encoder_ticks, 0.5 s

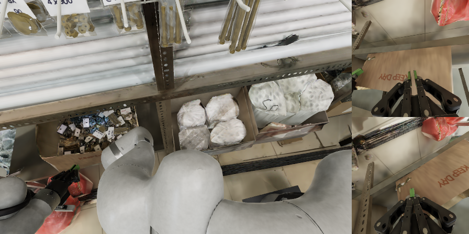R joints -97 -73 149 -88 -128 182 45, 373 166 110, 52 22 -82, 19 91 36, 0. L joints -86 -79 145 -132 -135 159 49, 369 409 114, 72 -26 -64, 19 96 -18, 12. Camera 100 -10 1002, 43 -10 -90, -22 -98 0
945,1220,3743,1051,591,4120,2562,0,1074,1147,3699,551,510,3861,2610,12

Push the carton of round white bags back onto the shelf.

1030,1270,3752,857,593,4100,2610,0,1216,1125,3671,545,623,4086,2481,78
